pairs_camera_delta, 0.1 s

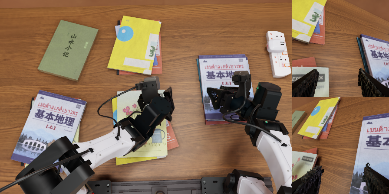R 236 -23 823, -49 -47 74, 86 -12 50, 52. L 55 -20 834, 32 -59 74, 89 -7 -45, 51. Camera 897, 0 -32 -95

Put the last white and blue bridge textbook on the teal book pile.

R: position x=-55 y=+22 z=+5 rotation rx=-7.2 ry=+0.6 rz=+5.1 | L: position x=-58 y=+22 z=+0 rotation rx=-0.6 ry=+1.1 rz=+5.9 grip=+1
